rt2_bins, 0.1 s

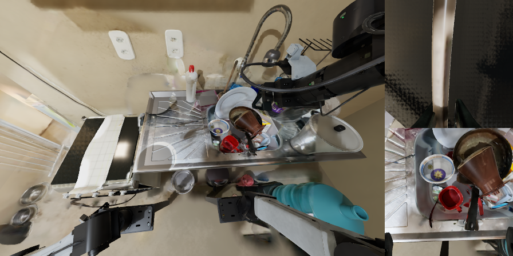R 277 -274 318, 46 1 -89, 0 -100 -1, 98. L 41 529 -332, 87 1 -50, 50 5 86, 16. Camera 62 -10 550, 52 -7 -85, -8 -100 3

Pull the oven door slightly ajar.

0 128 128 128 128 128 128 0 128 128 128 128 128 128 226
